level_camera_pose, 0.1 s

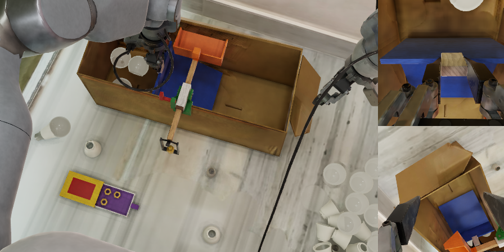R 291 881 357, -19 98 4, -66 -10 -75, 75. L -77 1073 506, 0 100 -2, 28 2 96, 26. Camera 1211, 0 95 30, 100 0 0
R573720339481598504434490425075 L481768376500600498528502596026

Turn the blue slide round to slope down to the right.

R573720339481598504434490425076 L482769376501600499527501596012
